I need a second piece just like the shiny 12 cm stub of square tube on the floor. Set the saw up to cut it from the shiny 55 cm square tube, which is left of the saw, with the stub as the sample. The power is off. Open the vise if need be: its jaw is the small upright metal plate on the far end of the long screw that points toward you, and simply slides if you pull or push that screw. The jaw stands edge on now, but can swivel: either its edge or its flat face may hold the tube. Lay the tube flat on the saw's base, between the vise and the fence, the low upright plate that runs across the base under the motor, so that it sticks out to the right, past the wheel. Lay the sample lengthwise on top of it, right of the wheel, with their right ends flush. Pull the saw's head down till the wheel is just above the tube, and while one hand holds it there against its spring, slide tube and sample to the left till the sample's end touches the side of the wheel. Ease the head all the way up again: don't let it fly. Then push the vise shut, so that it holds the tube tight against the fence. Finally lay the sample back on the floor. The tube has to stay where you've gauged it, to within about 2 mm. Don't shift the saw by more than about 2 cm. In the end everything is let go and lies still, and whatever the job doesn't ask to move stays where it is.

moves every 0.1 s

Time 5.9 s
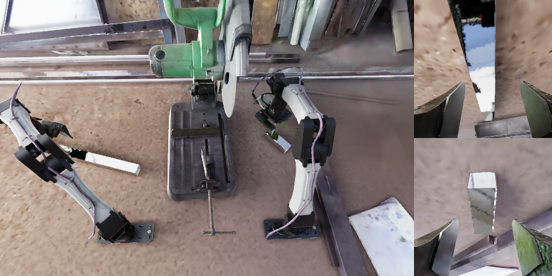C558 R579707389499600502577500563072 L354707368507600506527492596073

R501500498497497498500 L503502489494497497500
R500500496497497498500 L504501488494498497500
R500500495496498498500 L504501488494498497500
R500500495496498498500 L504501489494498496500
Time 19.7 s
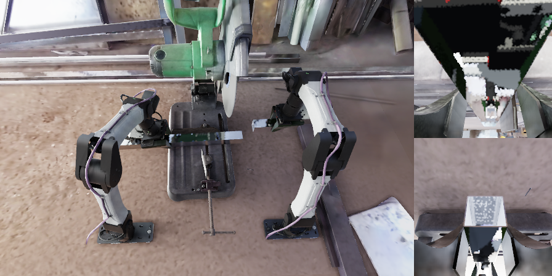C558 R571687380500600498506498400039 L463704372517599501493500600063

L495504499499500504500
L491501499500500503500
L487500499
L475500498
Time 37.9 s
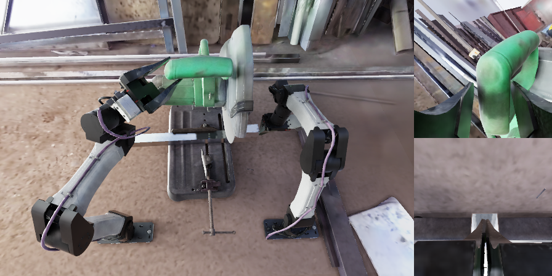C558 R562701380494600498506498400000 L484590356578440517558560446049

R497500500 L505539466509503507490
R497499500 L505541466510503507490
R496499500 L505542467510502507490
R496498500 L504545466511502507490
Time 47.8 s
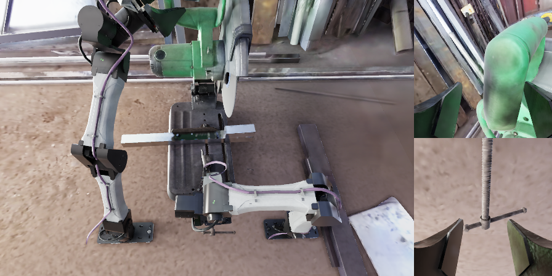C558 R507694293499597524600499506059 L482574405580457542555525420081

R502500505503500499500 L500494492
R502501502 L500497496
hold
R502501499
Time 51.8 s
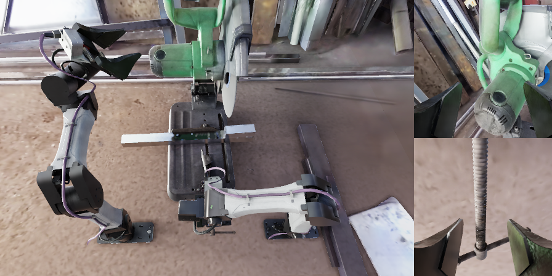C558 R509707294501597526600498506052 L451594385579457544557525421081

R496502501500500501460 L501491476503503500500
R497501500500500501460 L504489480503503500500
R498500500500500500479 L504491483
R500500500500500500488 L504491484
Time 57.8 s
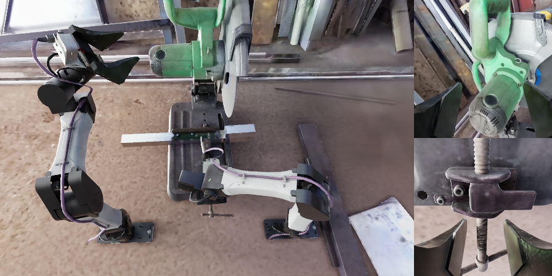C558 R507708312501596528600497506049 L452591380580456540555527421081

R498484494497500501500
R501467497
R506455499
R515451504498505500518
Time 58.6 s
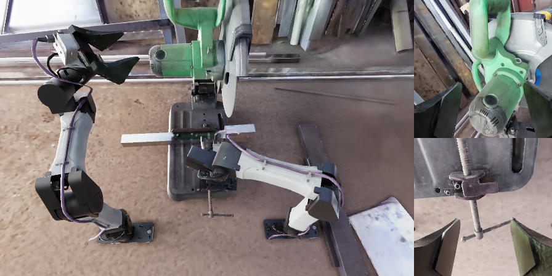C558 R513688320500597526600502492067 L452591380580456540555527421081

R532488510495517499500
R533490512495519500500
R527493508495516501500
R532492512495519501500
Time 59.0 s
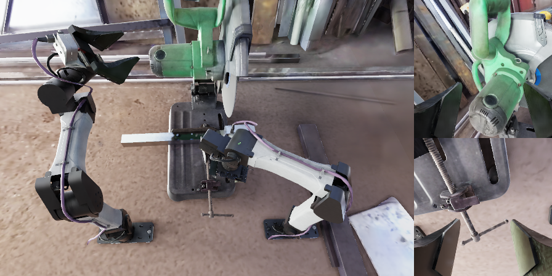C558 R521685326501597524597505476067 L452591380580456540555527421081

R534493511494520501500
R528497506494516500500
R531496509494518500500
R532495509493520500500
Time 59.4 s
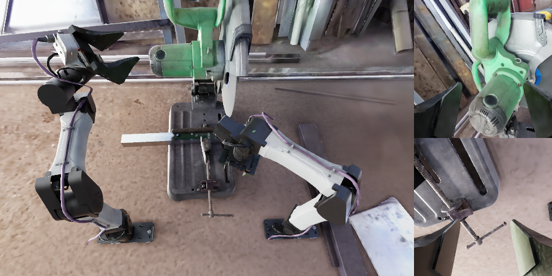C558 R529682333503598521591506460067 L452591380580456540555527421081

R526496505494516500500
R530494509494519501500
R529491511494520502500
R523491507495516502500
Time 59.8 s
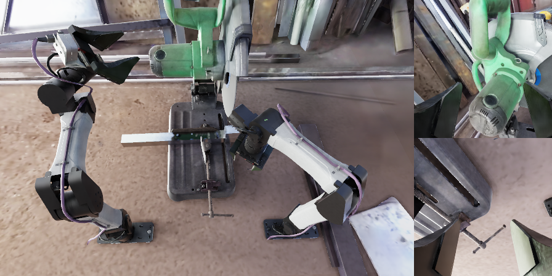C558 R538681339506599516582504443067 L452591380580456540555527421081

R525488511496518503500
R526487513496519503500
R520488509496516503500
R521489514495519503500
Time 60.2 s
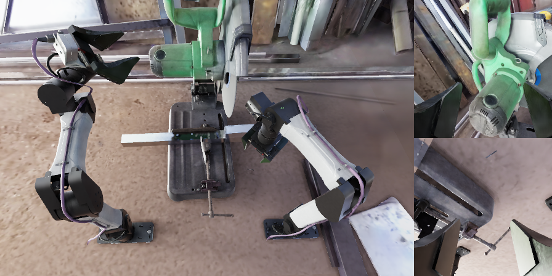C558 R546678345506599514571506430067 L452591380580456540555527421081

R520492516494521503500
R513497525493524504500
R509504532492527503500
R496510535491526503500
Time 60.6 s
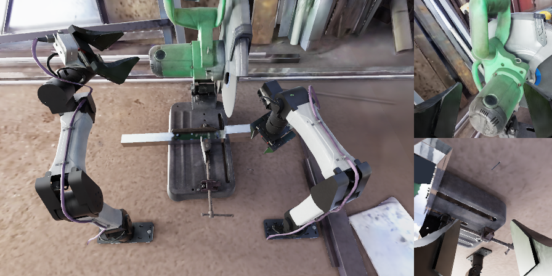C558 R552676356505599511553507415067 L452591380580456540555527421081

R489512536491526504500
R490509525493521503500
R490509523494521504500
R491508522494521503500
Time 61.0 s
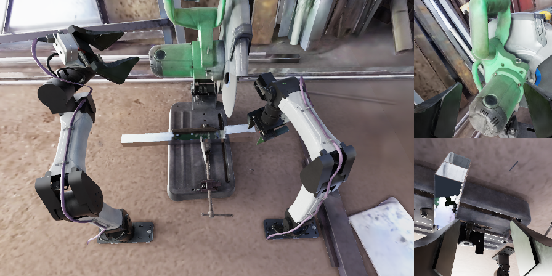C558 R549678366503600507536506407067 L452591380580456540555527421081

R491508524494520503500
R492511521494518503500
R494511515494516503500
R494509511494515503500
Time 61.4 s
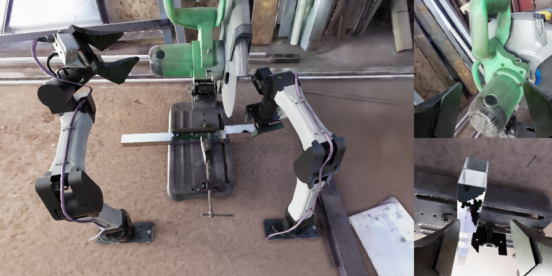C558 R546680374502600506523506403067 L452591380580456540555527421081

R495508510495513502500
R495508508495511502500
R496509505494509501500
R497508505494509501500
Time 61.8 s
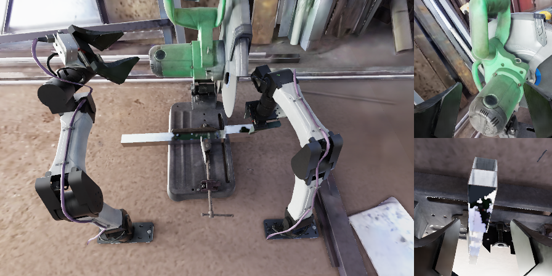C558 R545680377500600507515506401067 L452591380580456540555527421081

R497509506494509501500
R497509505494509501500
R497509503494508501500
R498509500494506501500
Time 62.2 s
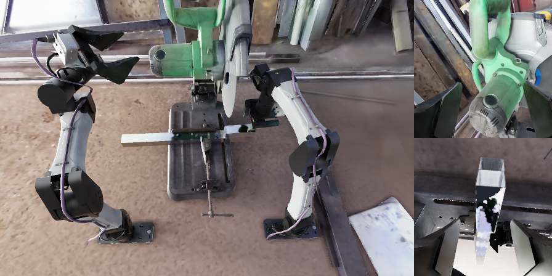C558 R545680380500600507511507401067 L452591380580456540555527421081

R499508498494505501500
R499508497494504500500
R499508497495504500500
R499508497495504500500
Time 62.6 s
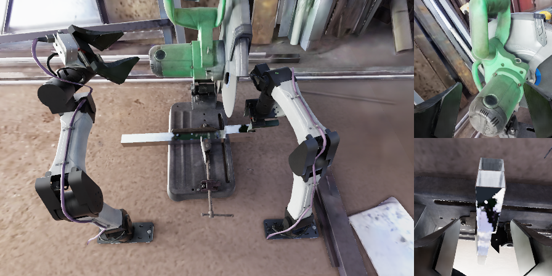C558 R545681380500600506509506401067 L452591380580456540555527421081

R499507497495503500500
R499506497496502500500
R499503498
hold
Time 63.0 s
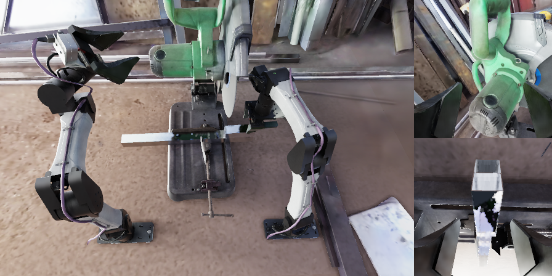C558 R544683379500600502507502400067 L452591380580456540555527421081

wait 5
R500503500
R499507500500499500500
R498517500498498500500
R497526500498498499500
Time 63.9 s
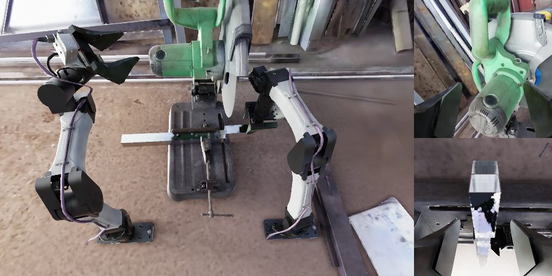C558 R545684378501600499506499400067 L452591380580456540555527421081

R497531502498497499500
R496532504
R497525507
R497521507502498501500
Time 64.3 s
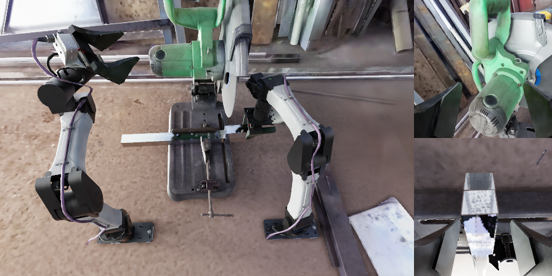C558 R545692377502600496506496400067 L452591380580456540555527421081

R497512507503498501500
R497509506503498501500
R497508504502498501500
R498507503
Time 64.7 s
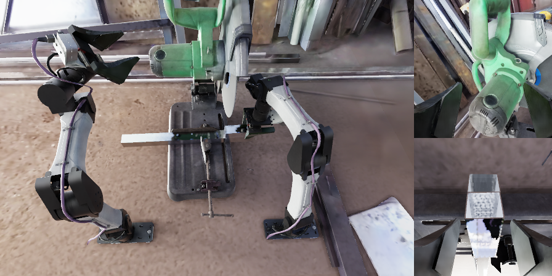C558 R545693378501600497506497400067 L452591380580456540555527421081

R498507503501498500460
R499507502501498500460
R499506502501498500460
R499505501501498500462
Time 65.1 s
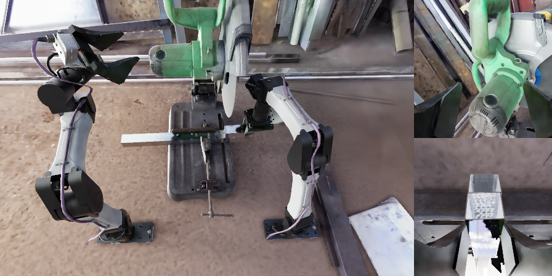C558 R544693379501600498507498400039 L452591380580456540555527421081

R499505501501498500462
R499505501501498500462
R499502501
R499499501
R501491499
R503484498
R513480488
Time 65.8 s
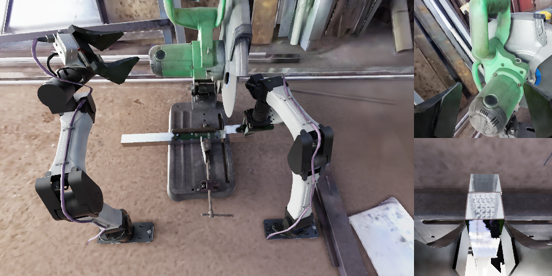C558 R544693379501600498507498400039 L452591380580456540555527421081

R523477479500499500490
R532479469
R538478462
R537479462
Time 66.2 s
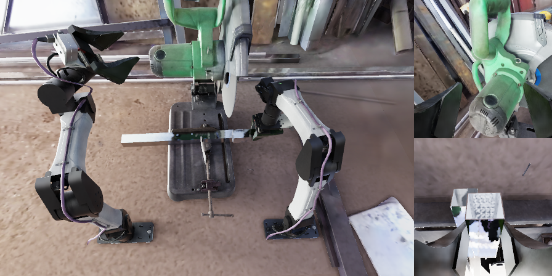C558 R554691371501600495506495400039 L452591380580456540555527421081

R534483466504499501490
R533487469504498501490
R531489472505498501490
R528499476505498501490
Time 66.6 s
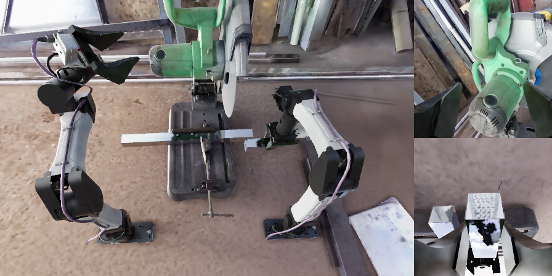C558 R565691360501600493504493400039 L452591380580456540555527421081

R525508478506497500490
R517507486506497500490
R510515495506497500490
R505521503507497500490
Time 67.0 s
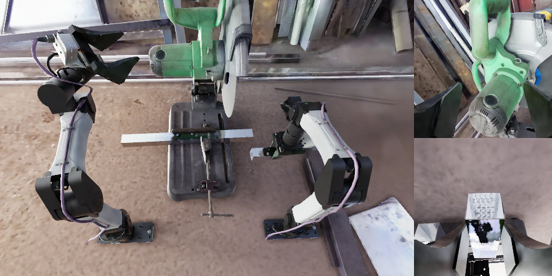C558 R570698354500600492505492400039 L452591380580456540555527421081

R504528503507498500490
R504530505507499500490
R503531509508499500490
R502527511509500500490
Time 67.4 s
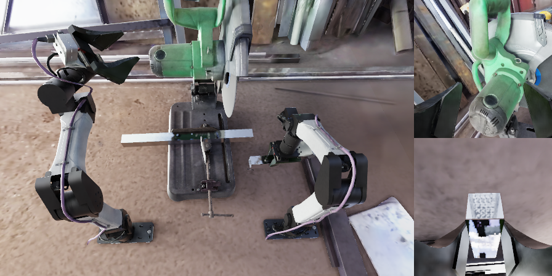C558 R571710351500600492506492401039 L452591380580456540555527421081

R502526511508500500490
R502526511507500500490
R502523511505500500490
R502519510504500500490
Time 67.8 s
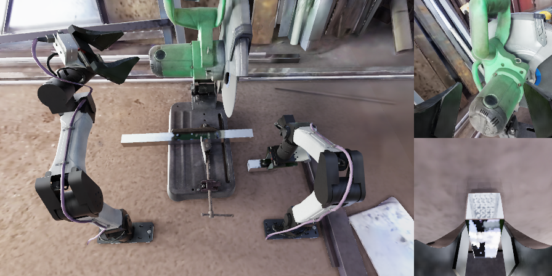C558 R571719352500600495506495400039 L452591380580456540555527421081

R502512510504500500490
R502507508504500500490
R503507507503500500490
R503507507503500499490
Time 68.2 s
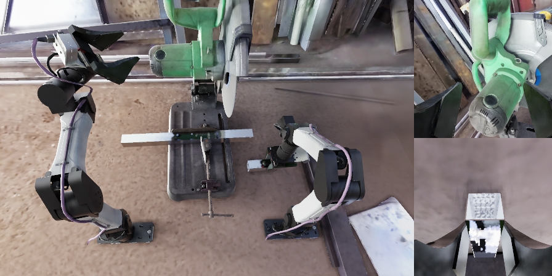C558 R571720352499600495506495400039 L452591380580456540555527421081

R503507507503500499490
R503507507503500499490
R503507507503500499528
R503507507503500499528
R503506507503500499525
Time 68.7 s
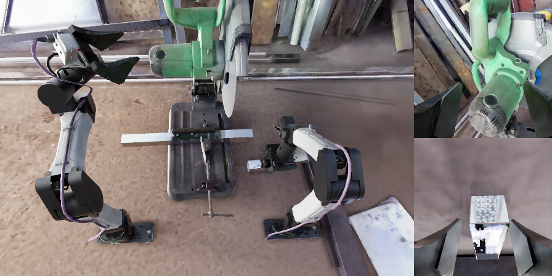C558 R570721353499600497506497400065 L452591380580456540555527421081

R503503504
R503501502
R502501499
R502500498
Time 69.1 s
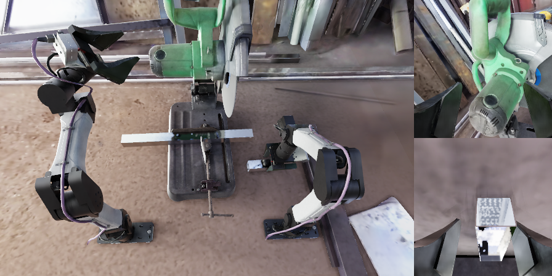C558 R571722355499600499506499400066 L452591380580456540555527421081

R502495497
R502490498
R502477498
R503463498
R509448500
R516437500
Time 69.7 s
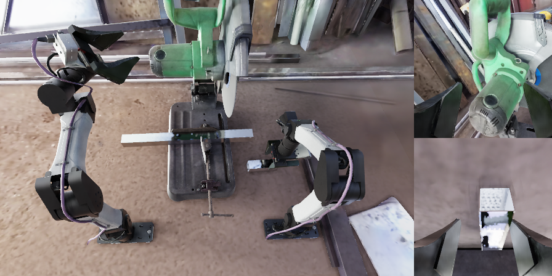C558 R571717355499600498506498400066 L452591380580456540555527421081

R523436496
R526439492
R521452487497498499500
R514462485497497499500
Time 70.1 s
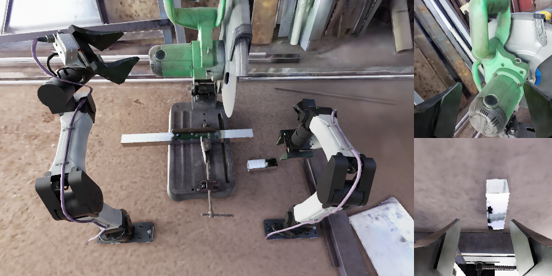C558 R580700359499600500504500400066 L452591380580456540555527421081

R506474485497497499500
R502480487498498499500
R501482491
R501483494
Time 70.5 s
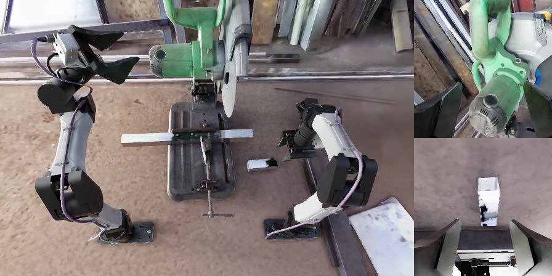C558 R581699356499600497506497400066 L452591380580456540555527421081

R501483496
R501484497
R501486497
R501491497
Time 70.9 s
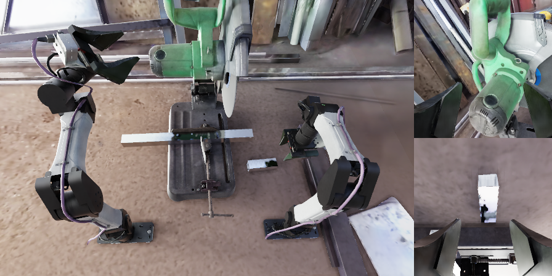C558 R581695356500600498506498400066 L452591380580456540555527421081

R500496498
hold
hold
hold
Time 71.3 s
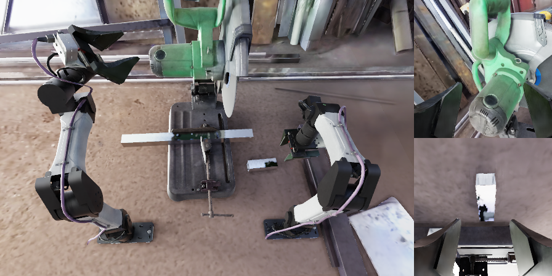C558 R581694355500600498506498400066 L452591380580456540555527421081

hold
hold
hold
hold
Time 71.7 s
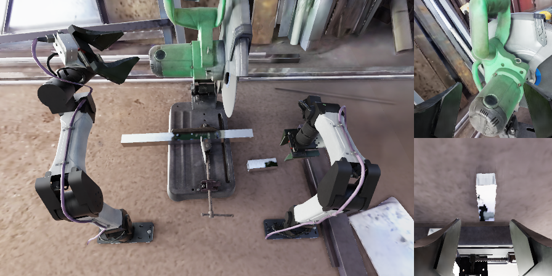C558 R581694355500600498506498400066 L452591380580456540555527421081

hold
hold
hold
hold
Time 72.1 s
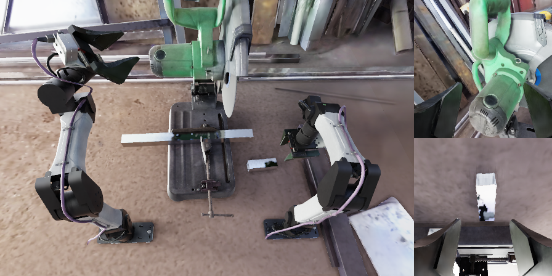C558 R581694355500600498506498400066 L452591380580456540555527421081

hold
hold
hold
hold
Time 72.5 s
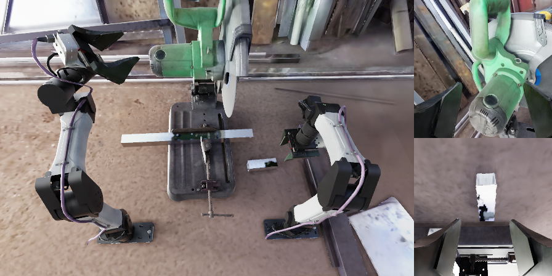C558 R581694355500600498506498400066 L452591380580456540555527421081

done
